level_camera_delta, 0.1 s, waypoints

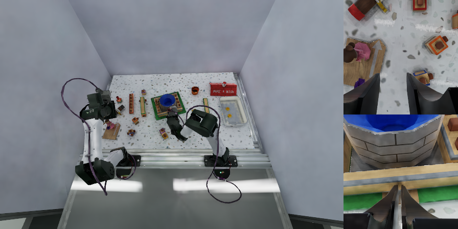R -49 897 540, -17 17 97, 99 -1 17, 2. L -399 732 449, -10 76 65, 99 2 14, 28. Camera 932, -4 86 51, 100 5 0

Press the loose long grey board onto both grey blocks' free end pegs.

R505502478500500500501 L499500500500501500501
